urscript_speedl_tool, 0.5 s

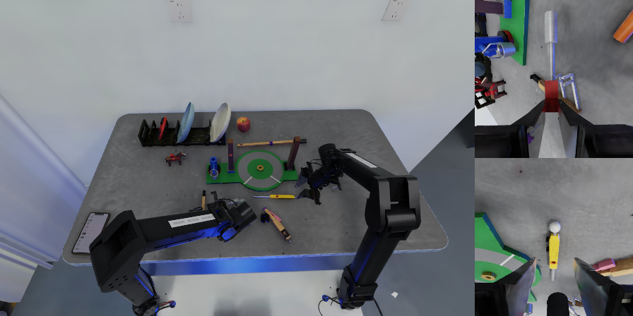R 242 774 469, -48 88 4, -2 3 -100, 42. L -72 754 376, -26 70 67, 21 72 -67, 14. Camera 832, 1 78 63, 100 -1 0

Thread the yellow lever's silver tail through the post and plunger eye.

speedl(in_tool([0.000, 0.000, 0.000, 0.00, 0.00, 0.00]), a=5) # right
rq_move(138) # right
speedl(in_tool([0.013, -0.099, 0.021, 0.21, -0.05, 0.65]), a=5) # left
rq_move(255) # left
